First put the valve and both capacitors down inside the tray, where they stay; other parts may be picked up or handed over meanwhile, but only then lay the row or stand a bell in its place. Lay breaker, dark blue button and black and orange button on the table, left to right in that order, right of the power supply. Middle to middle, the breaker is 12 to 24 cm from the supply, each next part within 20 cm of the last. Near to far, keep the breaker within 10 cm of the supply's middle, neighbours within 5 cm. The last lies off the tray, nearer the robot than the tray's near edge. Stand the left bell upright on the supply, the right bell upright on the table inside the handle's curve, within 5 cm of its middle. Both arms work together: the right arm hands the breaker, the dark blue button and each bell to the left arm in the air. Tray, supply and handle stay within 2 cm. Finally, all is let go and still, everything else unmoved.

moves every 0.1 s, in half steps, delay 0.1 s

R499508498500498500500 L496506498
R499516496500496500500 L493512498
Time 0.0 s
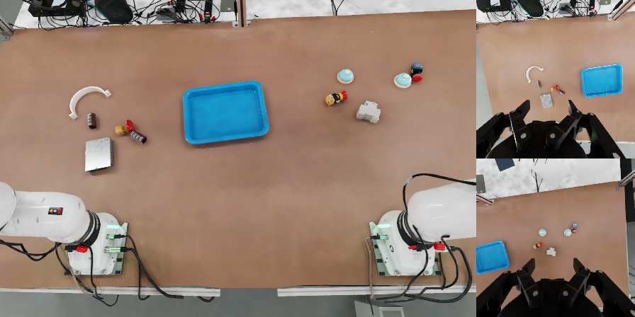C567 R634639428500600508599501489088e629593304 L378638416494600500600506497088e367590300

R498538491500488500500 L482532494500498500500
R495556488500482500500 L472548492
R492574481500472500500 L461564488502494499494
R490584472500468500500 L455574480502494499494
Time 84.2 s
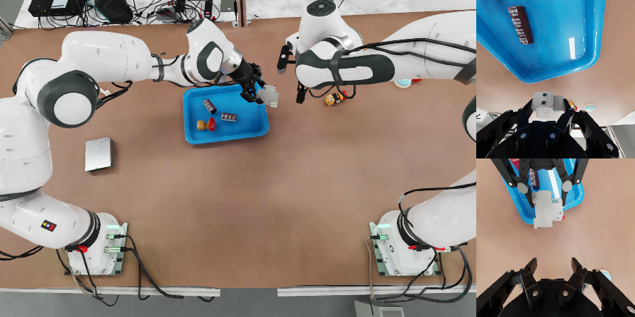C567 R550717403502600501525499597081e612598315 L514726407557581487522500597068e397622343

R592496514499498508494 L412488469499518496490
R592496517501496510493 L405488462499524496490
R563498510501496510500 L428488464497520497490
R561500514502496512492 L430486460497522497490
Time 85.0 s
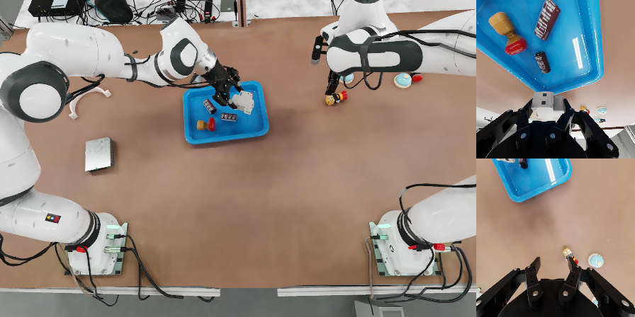C567 R575716410499600500525501597067e619595312 L491726402553581477539500592068e385613340

R566502520503496510492 L432482453498528494490
R576502525502496512493 L424482446498532494490
R558502519503496510500 L440482456498524494490
R562502521503498510492 L437482456498526494490
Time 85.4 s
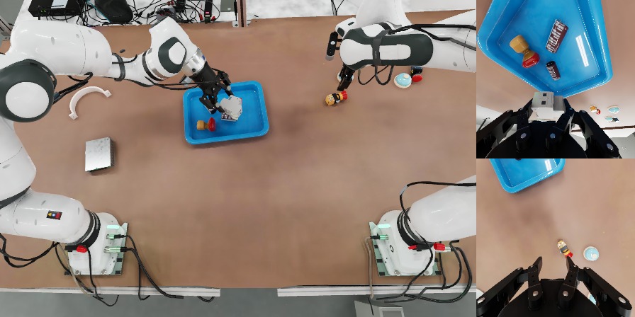C567 R586717413497600500525501597059e621595312 L480726397550581471549501587068e381610338

R563504523503498510492 L433482451498530494490
R573506528505496512492 L424482446498534494490
R558504522503496510500 L440484459499528496490
R562506527503496510495 L434484459500528497490
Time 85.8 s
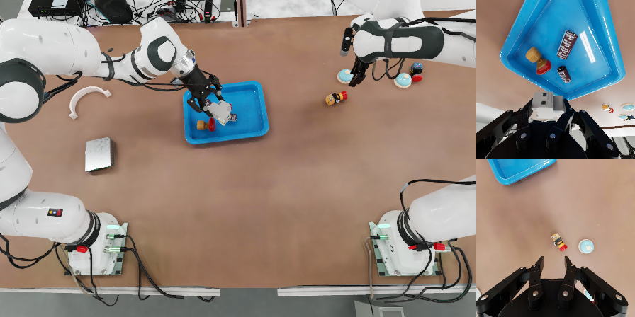C567 R596717417495600501526501597051e623595312 L470725392547580464559501580068e378607335

R563508528503496510495 L430486454500532497490
R574510535505496512495 L418486449500538497490
R555510532503498510500 L434486459500530497490
R561512538503498510500 L431486461502530499490
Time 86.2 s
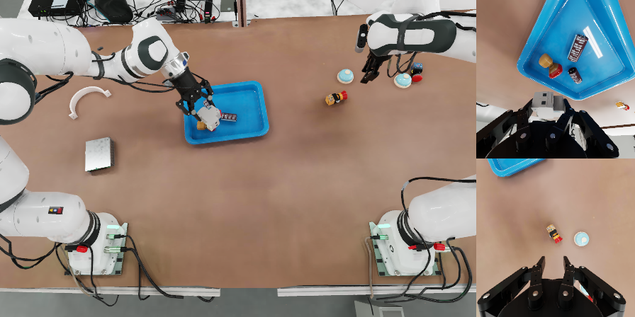C567 R607717419492600501525501597046e625595313 L461725387543580458569501572068e375605333

R562514542503498510500 L426488458502532499490
R572514549503496510500 L416488453502538499490
R557514543502496509500 L432488463500530497490
R561516545502496509500 L428486461500530497490
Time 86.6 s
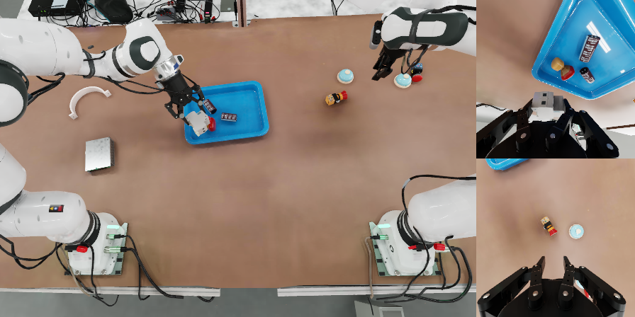C567 R618717423490599502526500597046e627596315 L451725382537580453578501562068e373603330

R563516547502496509500 L423488458500534497490
R572516549503496510500 L412488454500538497490
R557514541502498509500 L430488462500530497490
R562518540501498510500 L427488462500530497490
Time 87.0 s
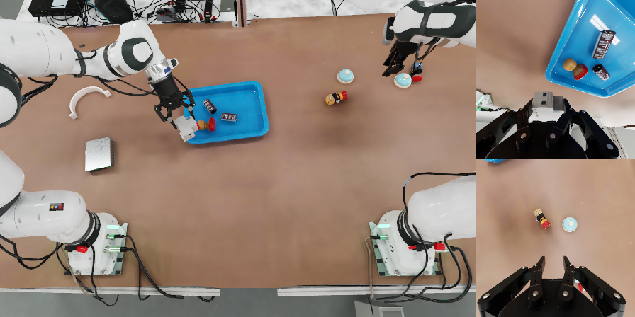C567 R628718428489599504525500597046e629597318 L441725377530580448586501551068e371601328

R564520543501496510500 L421490459502532499490
R575522546501496510500 L411490452502536499490
R560518541501496510500 L430490462500530497490
R560524541501496510500 L425492461500530497490
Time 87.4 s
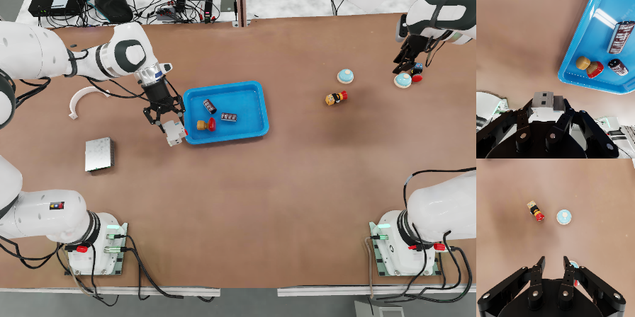C567 R639720431486599504526500597046e632599323 L431725373523580445592501540068e370599325

R559526542502496509500 L420496457500532497490
R566530544502496509500 L411500452499536498490
R570536546502496509500 L405506452499536498490
R571540545502496509500 L404510450499536498490
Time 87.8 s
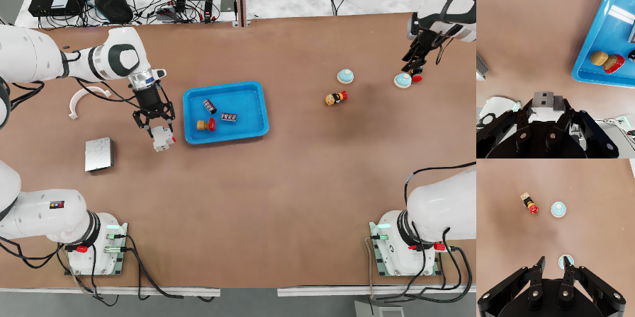C567 R648722435485599504526500597046e635602328 L420726368515580442596501527068e370597321

R560538541502496509500 L417510457500530497490
R553542539501496507500 L423516458499528496490
R544542537501496507500 L430520462500528497490
R533538533502496506500 L442520471500524497490
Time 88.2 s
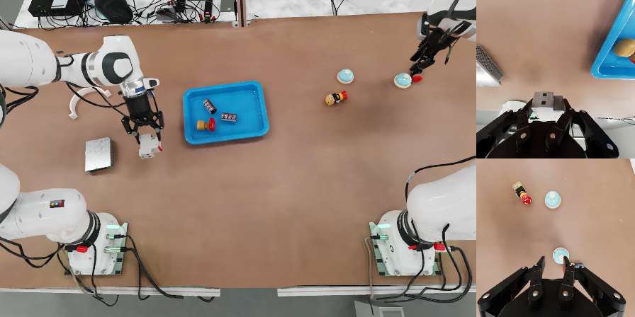C567 R658727439483599504526501597046e638606334 L409730362508580440599501515068e369596319

R526536528504496507500 L452524477500520497490
R521532525504496507500 L460524484502518496490
R518528521504496507500 L466524487502516496490
R515522521504496505500 L473520489502514496490
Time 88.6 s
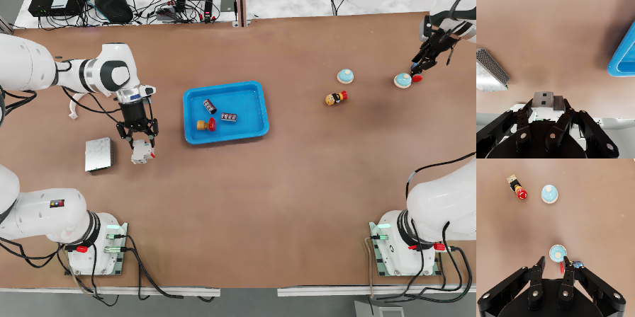C567 R662731441482598503526501597046e640609337 L402734358503580440600502508068e368596319

R511518519504496505500 L478518492500512497490
R508516519504496505500 L482516494500510497490
R507516518504498505500 L485516497499508496490
R507516518504498505500 L485518497499508496490
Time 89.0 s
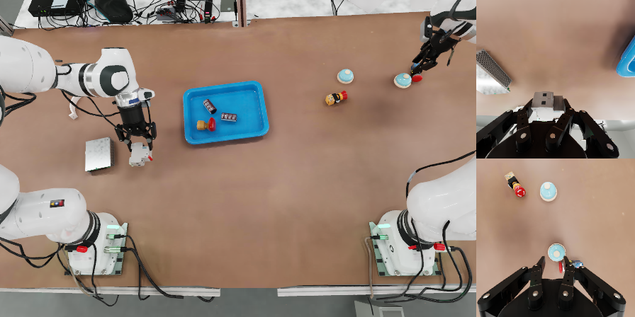C567 R663733441482598503525501597046e641610339 L400737357502580440600502505068e368596319

R506514516504498505500 L487516497499508496490
R506514516504496505500 L490516498499508496490
R504512515504496505500 L492518499498508494490
R504510515504496505500 L492514499496508495490
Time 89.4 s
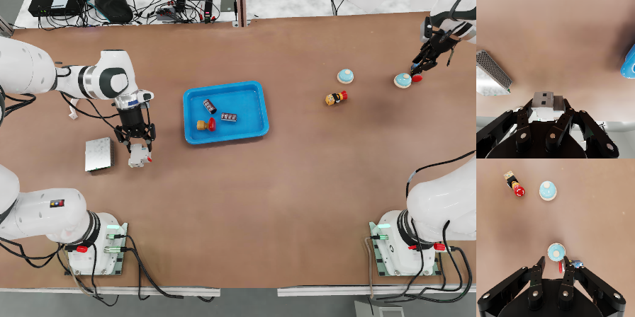C567 R663733442482598503525502597046e641611339 L399738357501581441600502505068e368596319

R504510515504498505500 L493512501496508495490
R504510515504498505500 L496512501496508495490
R504510515504498505500 L497510503496508495490
R503510513504498505500 L497510503498508494490
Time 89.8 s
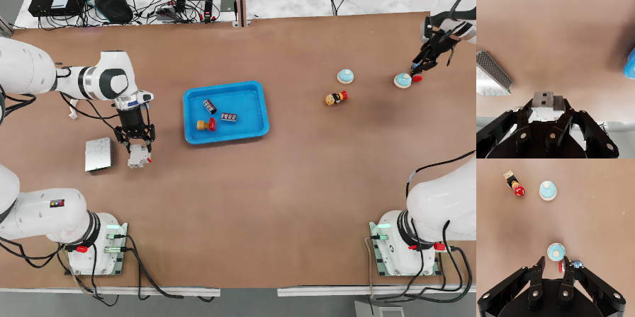C567 R664733442482598503525502597046e641611339 L398739356501581441600502505068e368596319

R502510514504498505500 L497510503498506494490
R505510512 L497508503498506494490
R505510512 L498508501496506495490
R503508510 L497508500496506495490
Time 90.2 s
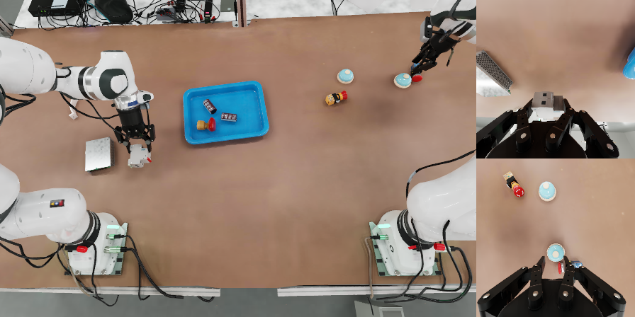C567 R663734442481598504525501597046e641611340 L398739357501581441600502505068e368596319

R503508510 L497508500496508495490
R503506510 L497508500496508495490
R503506510 L497508500496508495490
R503506510 L497508500496506495490
R502506509 L498508501496506495490
R502508509 L498508501496506495490
R504508507 L498506501496506495490
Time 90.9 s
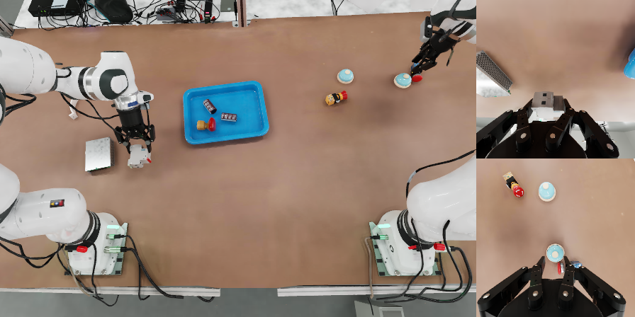C567 R663734443481598504525501597046e641611340 L398739356501581441600502504068e368596320

R505506506 L500504503497506497490
R505504506 L498504504497504497490
R505504506 L499504506497504497490
R502504506 L501504504
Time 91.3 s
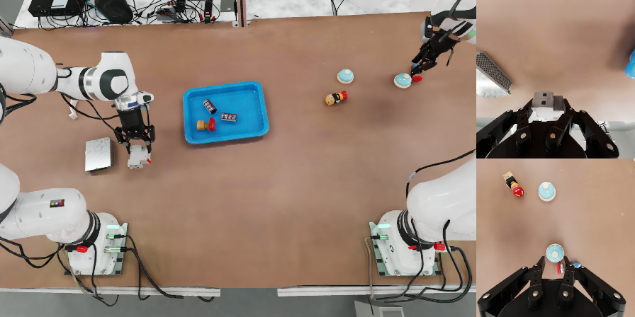C567 R664734443480598504525501597046e642612340 L398739356501580441600502504068e368596320

R501504504 L501504504
R500502503 L501504504
L501504504
L501504504
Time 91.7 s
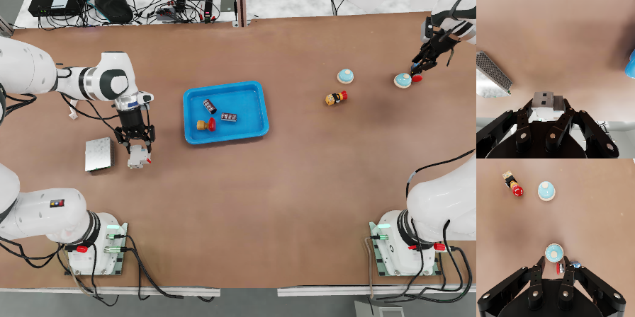C567 R664734443480598504525501597046e642612341 L398739356501580440600502504068e368597320

L501502504
L502502506
L502500506
L503498503
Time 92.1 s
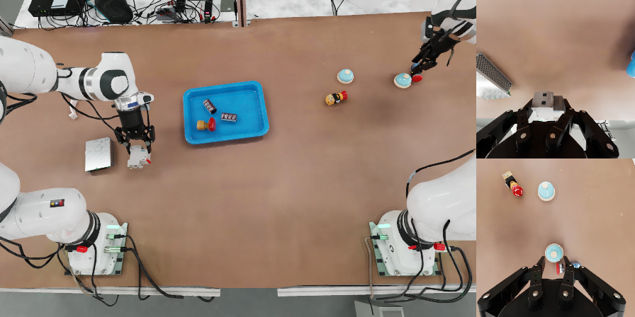C567 R664734443480598504524501597046e642612341 L398740356501580440600501503068e368597321

L503498503
L503496503
L503496503
R499506498 L503500503
R499510498 L503504503
R497522500 L503516503
R496534498 L503528503
R495546497 L504540505
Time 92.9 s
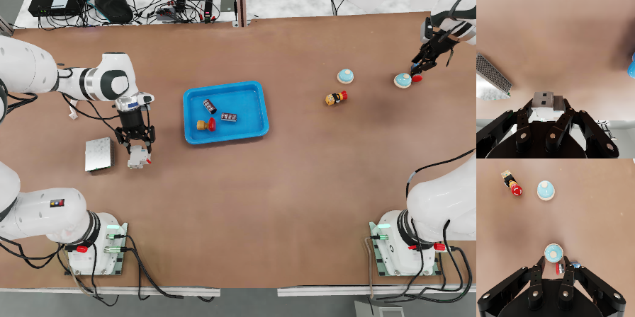C567 R664736444480598505525500597046e642613341 L398741356501580440600501502068e367598322

R492550496 L503546503
R491542495 L503540503
R489536496 L503534503
R489528496 L502528506
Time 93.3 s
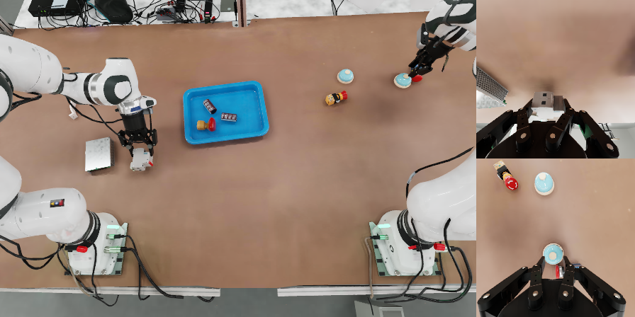C567 R664742444480598505525500597046e642615344 L398747356501580440600499501068e366600327

R491522495 L502522506
R491518495 L502516506
R491516495 L502516506
R489518493 L502516506
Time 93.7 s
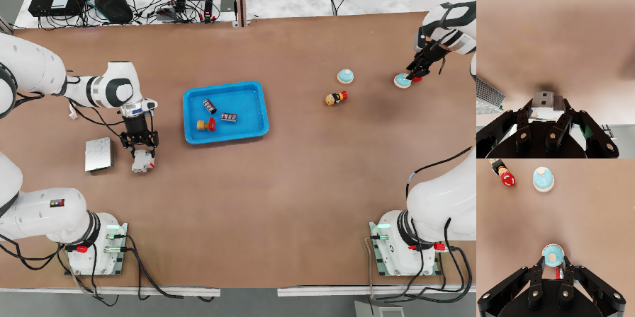C567 R664746444480598505525500597046e642617345 L398751356502579439600499501068e366602330

R489516493 L503516503
R489514493 L503514503
R489512493 L503512503
R492508494 L504506505
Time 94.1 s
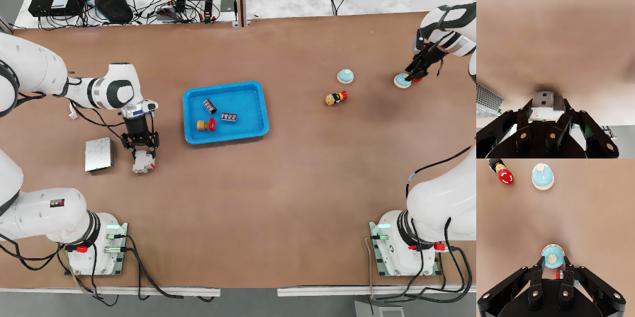C567 R664748444480598504525500597046e643618346 L398753356502579439600498501068e365603331

R492504494 L504504505
R492502494 L504502505
R492500494 L503500503
R492500494 L503500503
R492500494 L503500503
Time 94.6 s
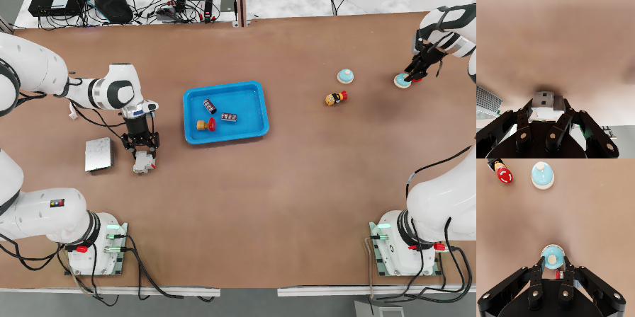C567 R664749444480598505525500597046e643618346 L398753356502579439600498501068e365603332

R495500494 L503500503
R498498494 L503500503
R499496496
R499496496
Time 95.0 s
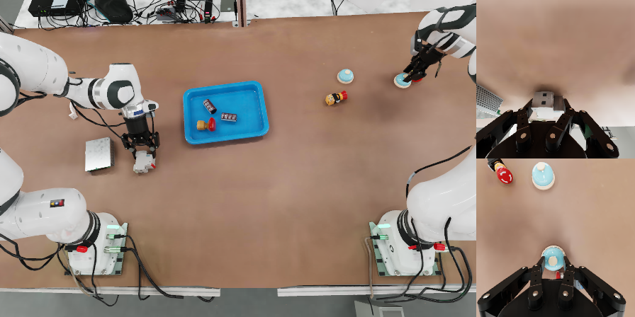C567 R663749444480598505524500597046e643618346 L398753357502580439600499502068e365603332

R499496496
R499496496
R499496496
R499496496
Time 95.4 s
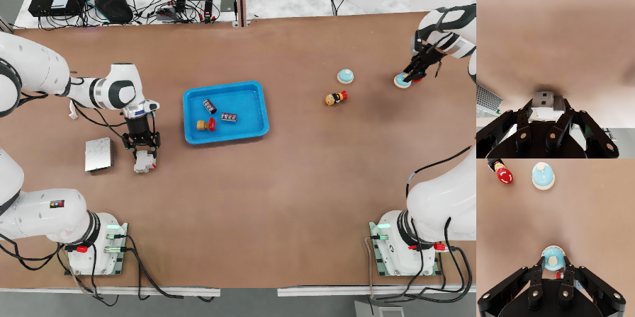C567 R663749444480598505525500597046e643618346 L398753357501580440600500502068e366603332

R499496496
R499496496
R500496497
R502494499
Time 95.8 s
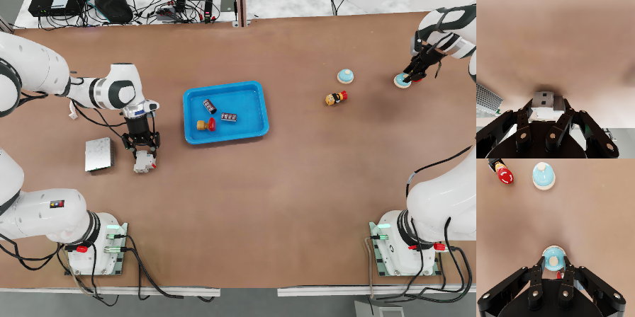C567 R663750443480598505525501597046e643618346 L398753357501580440600500502068e366603332

R500496500
hold
hold
hold
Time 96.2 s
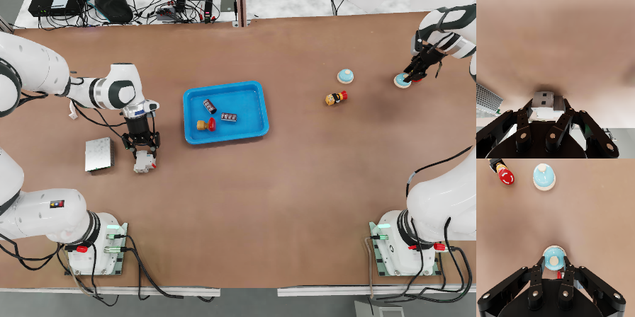C567 R663749443480598505525500597046e643617346 L398753357501580440600501502068e366603332

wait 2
R501500502500500500460 L500500500502500499520
R501500502500500500460 L500500500502500499520
R501500502500500500460 L500500500502500499520
R500500497498498501472 L499500498500500500514
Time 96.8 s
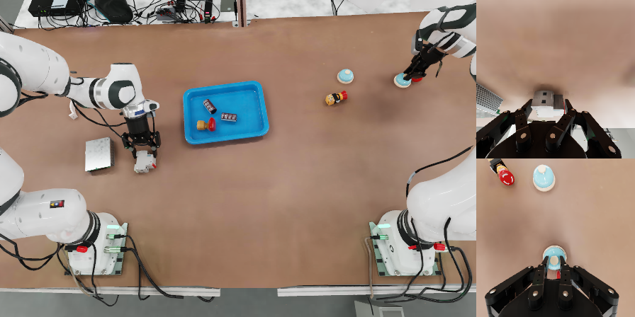C567 R663748443480598505525500597024e643617345 L398753357501580440600500502080e366603332

R499506496498498501480
R500504497498500501480
R500504497498500501480
R500504497
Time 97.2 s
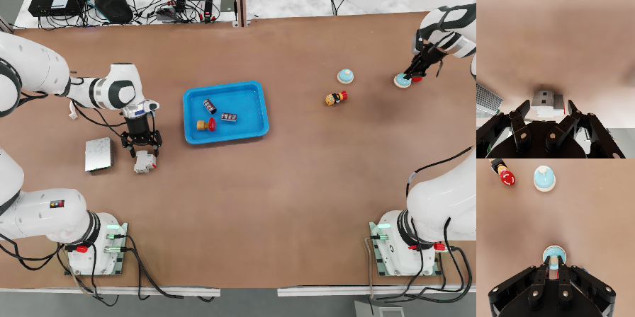C567 R663748443480598505524500597020e643617345 L398753357501580440600500502088e366603332

R500504497
R500504497
R500504497
R500504497
R497500497 L500496500
R495498497 L499490498
R489490496 L499478498
R483482496 L499464498
R482466494 L499442498
R483450496 L500422500
R488430495 L503404500
R491416495 L506394498
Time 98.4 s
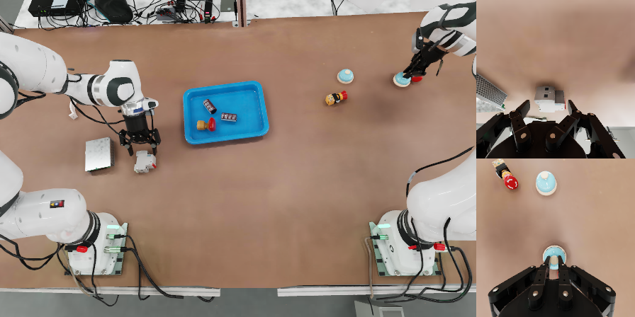C567 R661745443479598505523500597020e642615344 L397749357499580439600502501088e367601329

R495420494 L506412495
R498432491 L506436495501498494500
R502450490496504495490 L506458492499498493500
R505464491495504494490 L508472488499498493500
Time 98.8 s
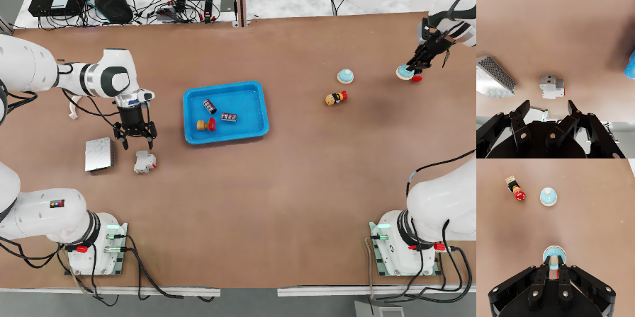C567 R660734444477597506522499598020e642611340 L397738358498580440600503501088e368597321

R508472491495506494490 L508480488498498491500
R509476492494506492490 L508480488498498491500
R509476492494506492490 L508480488498498494500
R509474492494504492490 L508480488498498494500
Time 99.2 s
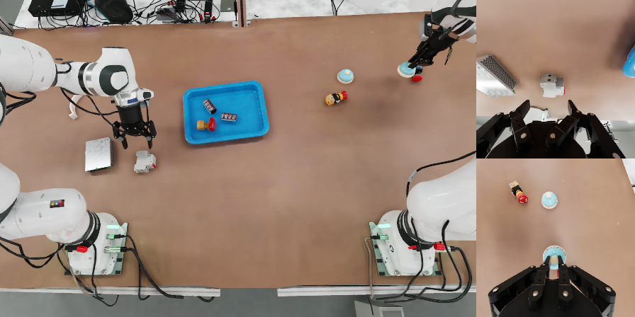C567 R659731443477597506522499598020e641610338 L397737358499580440600503501088e368596320

R509472495495504494490 L508482488498498494500
R509476495495506494490 L509482489499498493500
R510482497495506494490 L508482491499498493500
R510488497495506494490 L508482491499498493500
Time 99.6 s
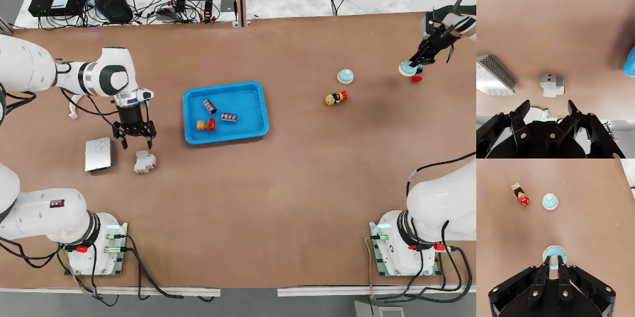C567 R659728443477597506522499598020e641609337 L397737358498580440600503501088e368596320

R510490497495506494490 L508482491499498493500
R510492497495504494490 L508482491499498493500
R510492497495504494490 L509482489501498494500
R509492498495504494490 L505484491
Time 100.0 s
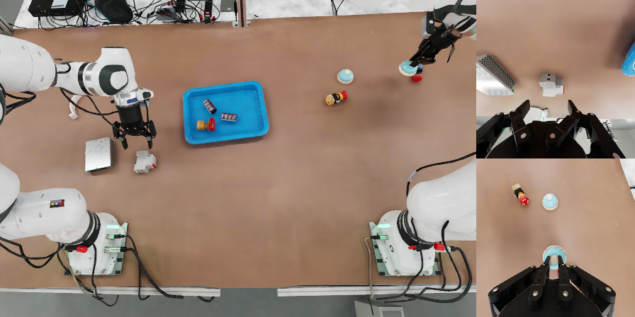C567 R659728443477597506522499598020e641609337 L398736358500580440600501501088e368596320

R509492498495504494490 L501488492
R509492498495504494490 L501492492
R509492498495504494490 L501496492
R509492498496504493490 L502498493
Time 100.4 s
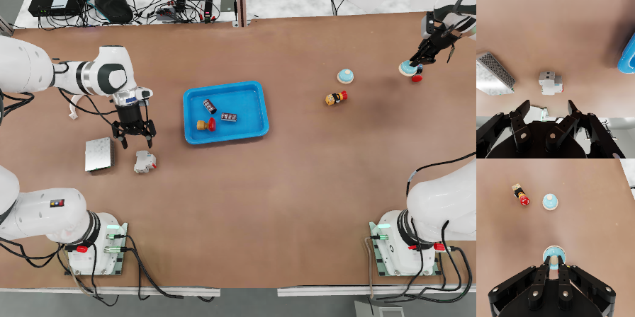C567 R659728443477597506522499598020e641609337 L398735357501580440600501502088e368596318

R508490501496504493490 L501498494
R504492502498504494490 L500500497
R504494502
R501496502
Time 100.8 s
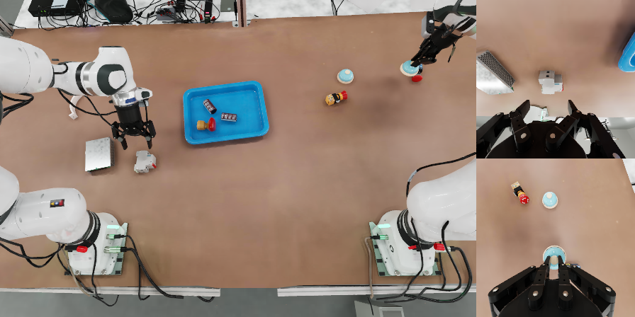C567 R660728442479598505523500597020e641609336 L398735357501580440600500502088e368595317

R503496500
R501496502
R501496502
R501496502
R503496500
R504496502
R501496502
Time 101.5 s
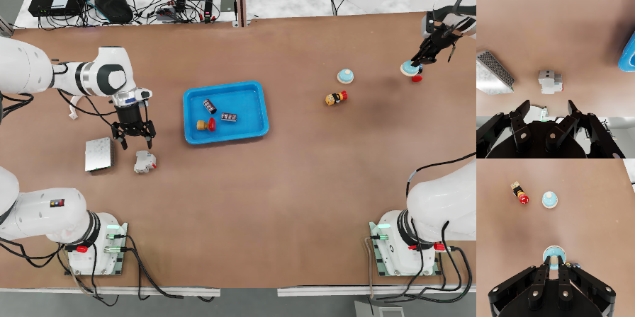C567 R660727442479598505524500597020e641608336 L398735357501580440600500502088e368595317

R501496502
R501496502
R500490500 L501492502
R498482501 L503484503
R481468495 L511466507500498500500
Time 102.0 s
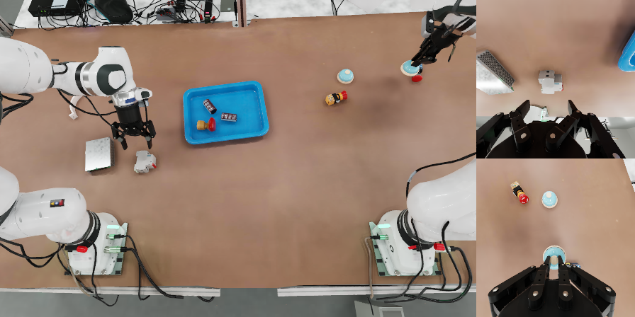C567 R660727442480598505524500597020e640608336 L398734357501580440600500502088e368595317

R465456493 L520448512498494501500
R440456485 L535442520498490501500
R421462477 L547444531498484501500
R420472470 L549454534500482503500
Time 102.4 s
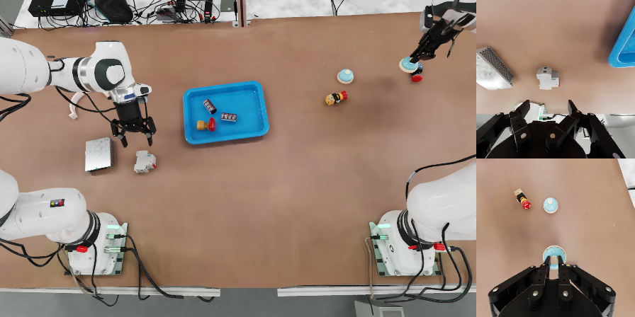C567 R655721442480598505524500597020e638606333 L401728357504580440600499505088e369594313

R414482465 L559464539497478503500
R414488465 L567470543497474503500
R409492466 L574474545495472504500
R434498477 L559482536495478504500
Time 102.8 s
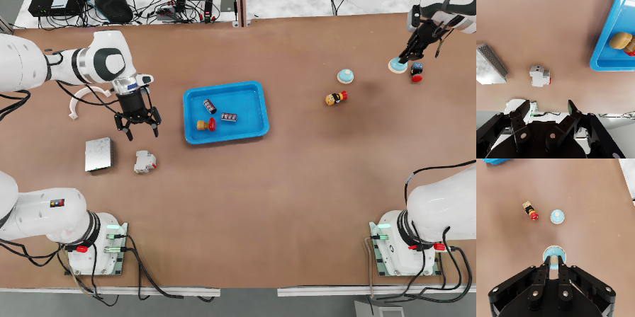C567 R642718438479598503524502597020e634602329 L409722362511581442599498515088e370593312

R434500477 L566488539494476502500
R431500477 L578494544493472504500
R420500476 L590496552493466504500
R436500480 L575504546493474504500
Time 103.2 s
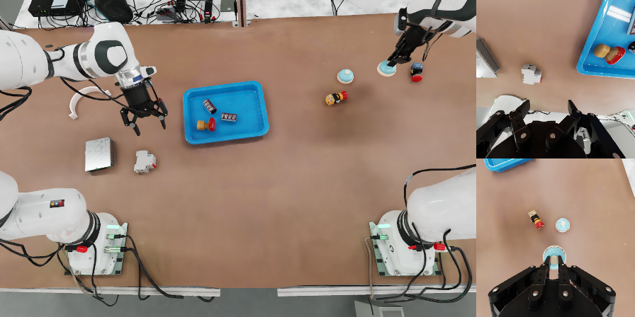C567 R631718435479598503524502597020e632600325 L417718366517581444596498527088e370594312

R431498480 L577510548493472501500
R430498478 L581514553493468501500
R418498477 L588514559493464501500
R436498480 L572514549494472502500
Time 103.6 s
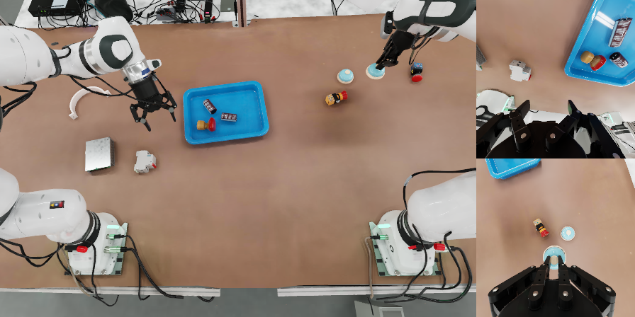C567 R620717431480598503524502597020e629599322 L427717371525581447591498541088e371595315

R434498480 L575514549494472502500
R430498478 L579514551494470502500
R418498477 L589512556494466502500
R436498483 L573514546493472501500
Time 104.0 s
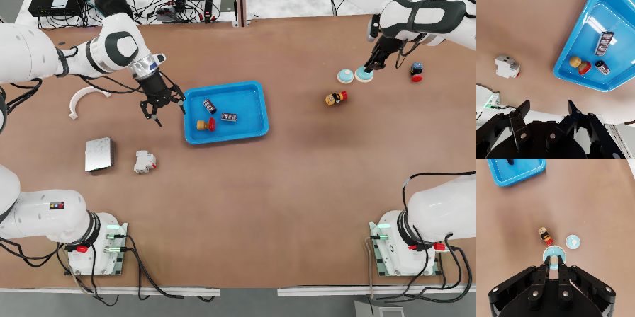C567 R608717428480598503524502597020e627598319 L436716376532581451585498553088e371596318

R432498481 L575514546493472501500
R431498480 L578516550493468501500
R420498479 L587514555494464499500
R436498483 L573516546493472501500
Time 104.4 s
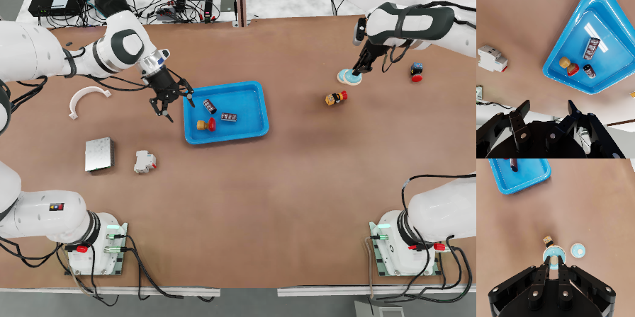C567 R597717425480598503524502597020e625597318 L445715381539581456577498564088e372597320

R433498483 L575516546493472501500
R429498481 L581516550493468501500
R420498479 L593516555493464501500
R436498483 L576518544493472501500
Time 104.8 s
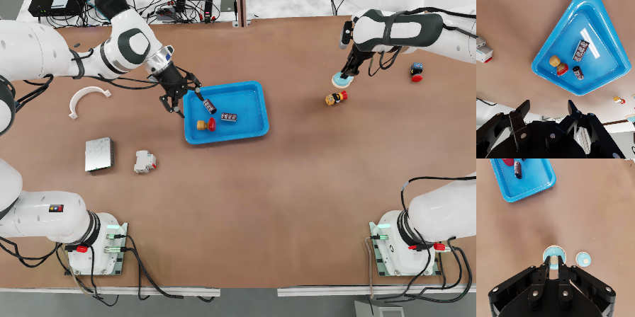C567 R586717422480598503524502597020e623596316 L454715386545581462567498574088e373598322

R433498483 L581518544493472501500
R431496482 L587518547493468501500
R421496480 L599518556494464499500
R436498486 L581520544493472498500
